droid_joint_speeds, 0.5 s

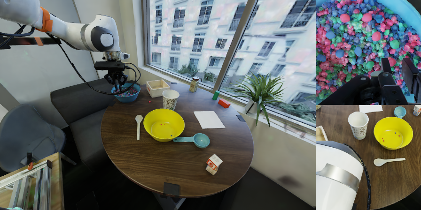R joints 18 15 15 -102 -4 115 -22, 527 328 70, -2 -1 -100, -82 57 1, 20. Camera 364 -279 397, 49 62 -61, 80 -60 4

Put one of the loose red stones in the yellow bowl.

[0.00, 0.02, 0.00, -0.04, -0.01, 0.06, 0.00, 0.78]
